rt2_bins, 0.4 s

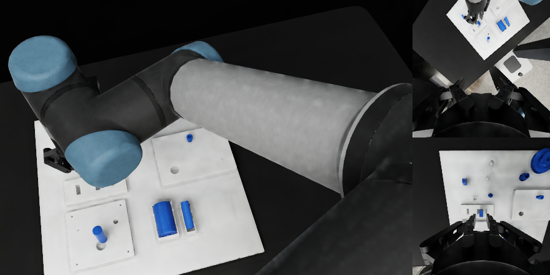R 523 93 83, 0 0 -100, -5 -100 0, 28. L 326 249 324, 1 1 -100, -69 -73 -2, 85. Camera 149 6 757, 48 -16 -86, -30 -95 1

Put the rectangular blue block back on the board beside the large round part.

0 128 128 100 128 128 128 171 128 128 128 128 128 128 0
